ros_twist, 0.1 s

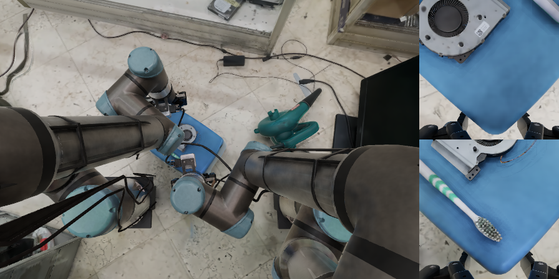R 76 64 142, 12 1 -99, 14 -99 1, 68. L 330 160 146, -5 -1 -100, -14 99 0, 68. Camera 75 2 941, 17 2 -99, 0 -100 -2

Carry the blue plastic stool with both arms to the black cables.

right_twist: {linear: {x: 0.048, y: 0.031, z: -0.001}, angular: {x: 0.00, y: 0.00, z: 0.03}}
right_gripper: {position: 0.068}
left_twist: {linear: {x: 0.044, y: 0.038, z: -0.001}, angular: {x: 0.01, y: -0.01, z: 0.03}}
left_gripper: {position: 0.067}
